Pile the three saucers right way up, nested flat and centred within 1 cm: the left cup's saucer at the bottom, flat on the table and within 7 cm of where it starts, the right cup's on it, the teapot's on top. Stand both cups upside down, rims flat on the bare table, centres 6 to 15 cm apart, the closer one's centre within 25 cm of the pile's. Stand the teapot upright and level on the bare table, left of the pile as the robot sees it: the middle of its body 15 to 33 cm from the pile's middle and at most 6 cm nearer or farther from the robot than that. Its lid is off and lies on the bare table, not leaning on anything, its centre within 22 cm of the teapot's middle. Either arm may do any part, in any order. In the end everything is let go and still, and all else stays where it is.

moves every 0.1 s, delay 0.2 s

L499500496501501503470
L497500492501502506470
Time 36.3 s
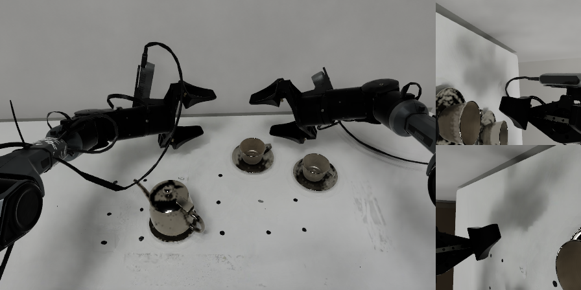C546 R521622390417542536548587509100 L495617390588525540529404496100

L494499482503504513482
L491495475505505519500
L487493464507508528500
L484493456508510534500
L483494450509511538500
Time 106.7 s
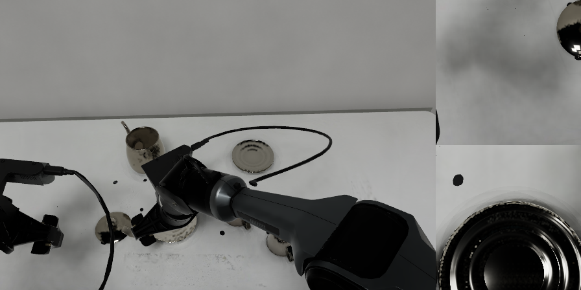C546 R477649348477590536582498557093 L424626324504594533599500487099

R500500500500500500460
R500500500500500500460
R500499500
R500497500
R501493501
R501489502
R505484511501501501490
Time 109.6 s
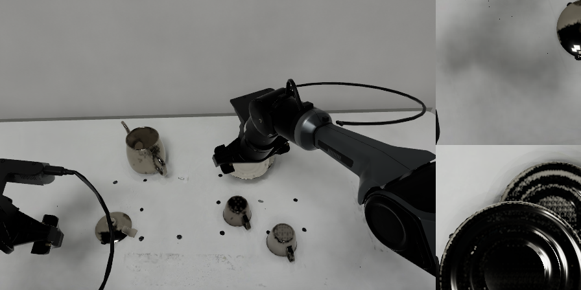C546 R514639377485591540591498541093 L424626324504594533599500487099

hold
R501500503
R502501506
R505503513
R508507517
R513515520
R516519521497501499490
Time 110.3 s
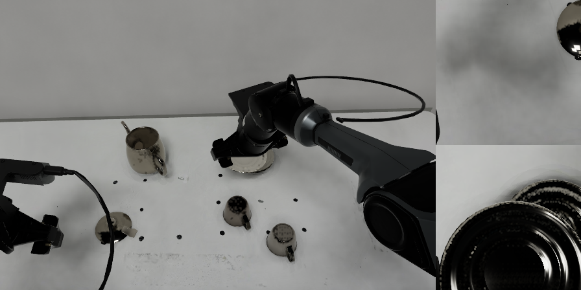C546 R513637381483589542591498541093 L424626324504594533599500487099

R514521518497501499490
R511521514497501499490
R508520507497500499490
R505519502497500499490
R504516499
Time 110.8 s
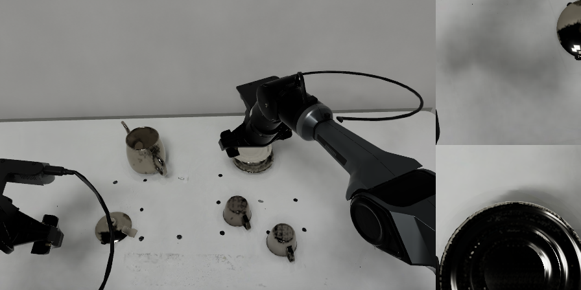C546 R517641389483589542591498541093 L424626324504594533599500487099

R503514499
R503512499
R503511499
R503510499
R503509499
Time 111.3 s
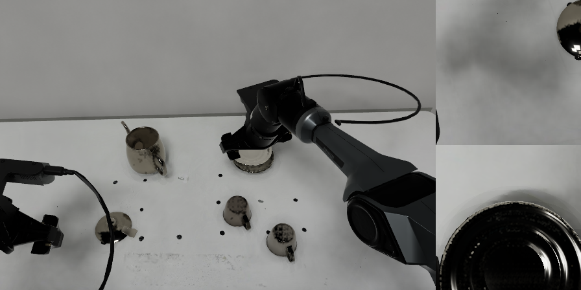C546 R517643389483590541591499541093 L424626324504594533599500487099

R503509499
R503508500
R503506500
R502503500
hold
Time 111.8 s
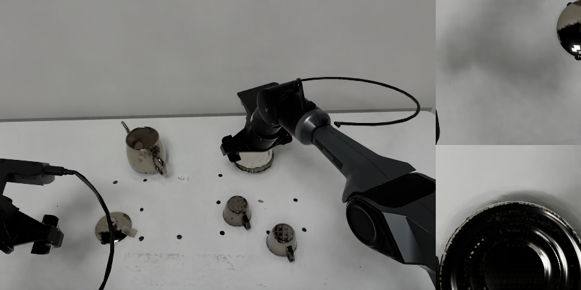C546 R518645389484590540591499541093 L424626324504594533599500487099

hold
hold
R499499500500500500514
R499499500500500500508
R500499500500500500507
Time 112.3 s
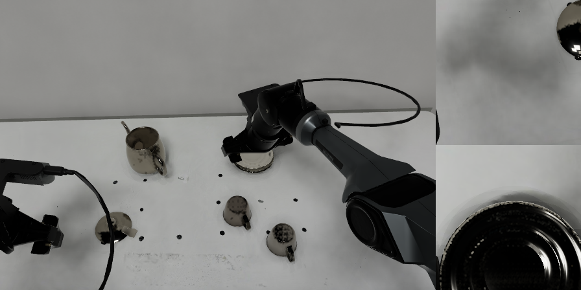C546 R518646389484590540591499541093 L424626324504594533599500487099

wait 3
R500498499
R500497499
R500493498
R500488498
R503478492501500500500
R505468488
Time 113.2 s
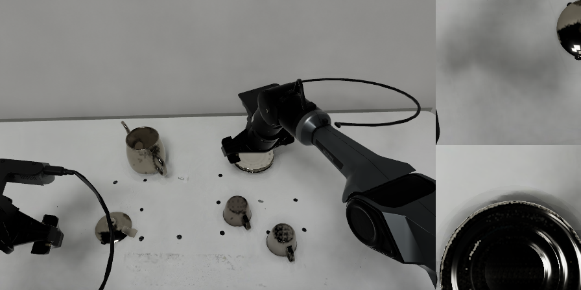C546 R518645388484591539591499541099 L424626324504594533599500487099

R507461481504500501500
R508458478505500502500
R509461477505500502500
R509464477505500502500
R507473483504500502500
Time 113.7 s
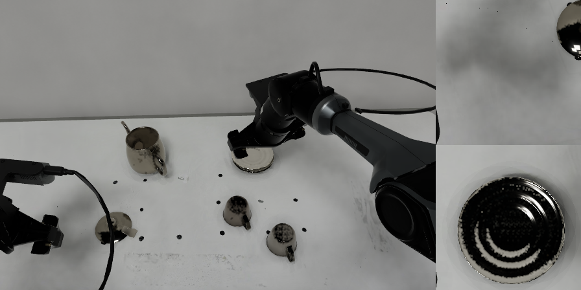C546 R522631380483590541591499541099 L424626324504594533599500487099

R505480487503500502500
R502489494
R500494497
R499497499
R499498500
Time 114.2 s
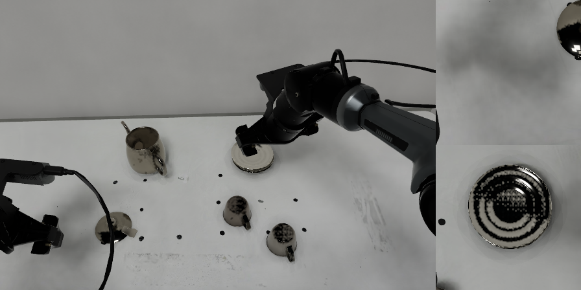C546 R524624375482588543591499541099 L424626324504594533599500487099

R499497500
R499497500
R499497500
R499498500
hold
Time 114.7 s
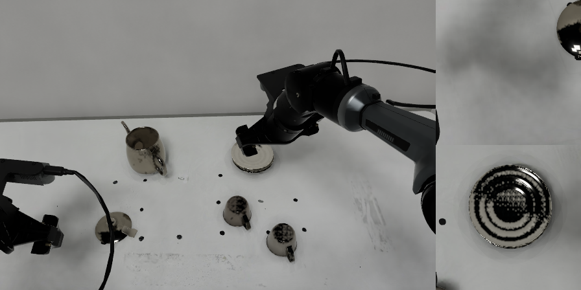C546 R524624375482588544591499541099 L424626324504594533599500487099

hold
hold
hold
hold
hold
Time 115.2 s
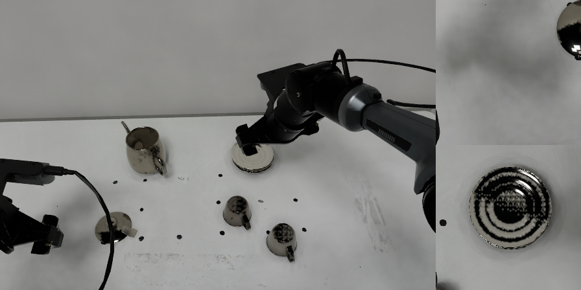C546 R524624375481588544591499541099 L424626324504594533599500487099

hold
hold
hold
hold
hold
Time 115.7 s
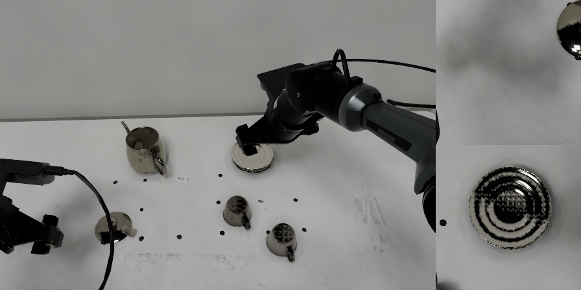C546 R524624375481588544591499541099 L424626324504594533599500487099

hold
hold
hold
hold
hold
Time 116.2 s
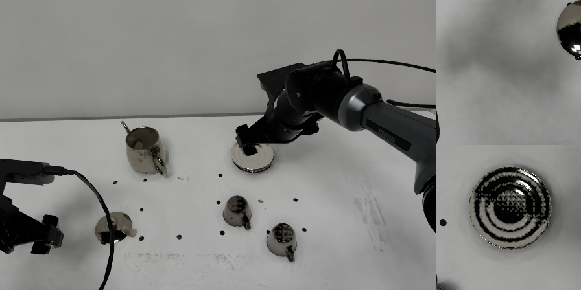C546 R524624375481588544591499541099 L424626324504594533599500487099

done
